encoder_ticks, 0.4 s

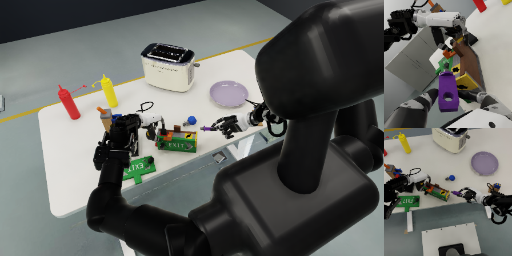R joints 91 -42 -29 112 24 -30 3, 391 -77 112, 29 94 -18, 68 -33 -65, 23, tips -21 118 184, -22 164 203, -34 117 152, -55 123 145, -76 129 139. L joints -52 22 -44 -61 125 -31 -26, 488 95 72, -31 -36 -88, 76 -65 0, 46, tips 20 124 171, 22 204 183, 30 145 130, 52 150 125, 74 154 119. Camera -105 274 811, 58 -31 -75, -47 -88 0
3086,1566,1717,3318,2321,1704,2085,23,-21,118,184,-22,164,203,-34,117,152,-55,123,145,-76,129,139,1453,2304,1551,1359,3470,1697,1748,46,20,124,171,22,204,183,30,145,130,52,150,125,74,154,119

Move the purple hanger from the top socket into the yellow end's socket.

2968,1661,1764,3286,2398,1604,2154,0,-21,118,184,-22,163,203,-34,117,152,-55,123,145,-76,129,139,1453,2304,1551,1359,3470,1697,1748,0,20,124,171,22,203,183,30,145,130,52,150,125,74,154,119
